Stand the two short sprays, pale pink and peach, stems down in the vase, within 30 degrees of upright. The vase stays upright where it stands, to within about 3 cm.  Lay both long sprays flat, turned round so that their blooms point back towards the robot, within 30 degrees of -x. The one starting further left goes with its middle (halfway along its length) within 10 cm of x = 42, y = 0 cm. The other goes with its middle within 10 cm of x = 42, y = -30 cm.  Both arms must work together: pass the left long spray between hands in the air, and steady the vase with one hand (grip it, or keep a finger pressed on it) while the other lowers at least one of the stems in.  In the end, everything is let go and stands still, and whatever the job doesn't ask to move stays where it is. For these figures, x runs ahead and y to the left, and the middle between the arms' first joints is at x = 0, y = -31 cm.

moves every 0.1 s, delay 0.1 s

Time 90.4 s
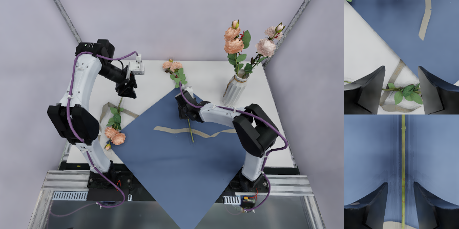C561 R513707370492578562599499514034 L460657368573568498503494400051

R502504499500500500473
R502503498
R502503498
R503503499
R502489498499497500497
R502474498499495500497
R500453498499489500497
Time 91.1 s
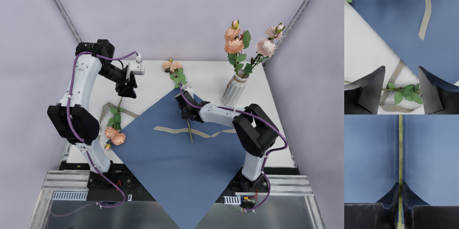C561 R513707370492578562599499514005 L460657368573568498503494400051

R498432498499483500497
R491431499500476502497
R489439501501472503497
R489460498500469502497
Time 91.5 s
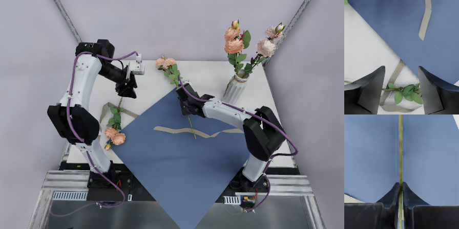C561 R512693370484578560596499527005 L460657368573568498503494400051

R488476495499467500497
R485480495499466500497
R482477498501466502497
R480475501502466504497
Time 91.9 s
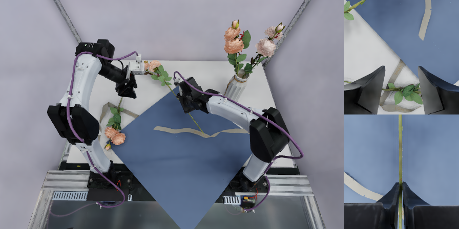C561 R510688368470580552586499551005 L460657368573568498503494400051

R481478501502466504497
R481482500501465503497
R481484498500465503497
R481484497500465503497
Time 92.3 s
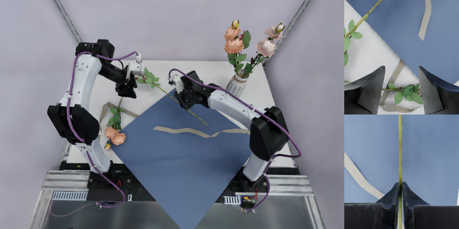C561 R506684368457579543569499573005 L460657368573568498503494400051

R481484496500465503497
R482483495500464503497
R482484494499464504497
R483484492498464504497
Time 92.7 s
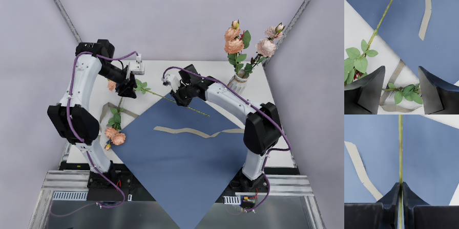C561 R501682369447580528545498589005 L460657368573568498503494400051

R484485491498465504497
R485485489497465504497
R486485488497464504497
R491487487496473505497
